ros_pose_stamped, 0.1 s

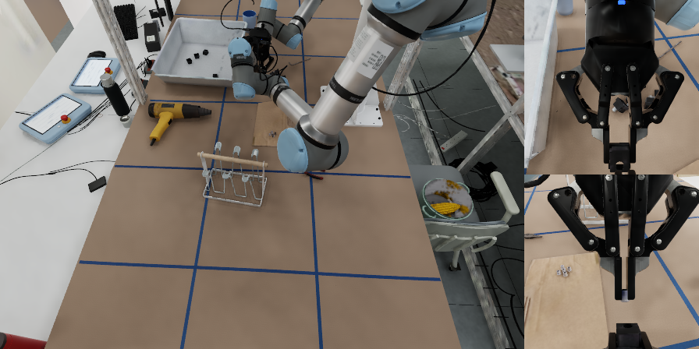R 439 -41 134, 16 75 -64, 98 -21 0, 25. L 446 2 169, -12 -61 -78, -98 20 0, 8. Camera 377 1111 1000, 2 -57 -82, -100 -3 0
right_pose: {position: {x: 0.4393, y: -0.0410, z: 0.1342}, orientation: {x: -0.704, y: -0.570, z: -0.329, w: 0.267}}
right_gripper: {position: 0.0247}
left_pose: {position: {x: 0.4455, y: 0.0018, z: 0.1689}, orientation: {x: 0.595, y: -0.733, z: 0.210, w: 0.255}}
left_gripper: {position: 0.0078}

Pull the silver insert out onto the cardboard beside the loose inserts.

right_pose: {position: {x: 0.4617, y: -0.0601, z: 0.1438}, orientation: {x: -0.744, y: -0.547, z: -0.288, w: 0.253}}
right_gripper: {position: 0.0004}
left_pose: {position: {x: 0.4240, y: 0.0593, z: 0.1718}, orientation: {x: 0.637, y: -0.736, z: 0.141, w: 0.181}}
left_gripper: {position: 0.0000}
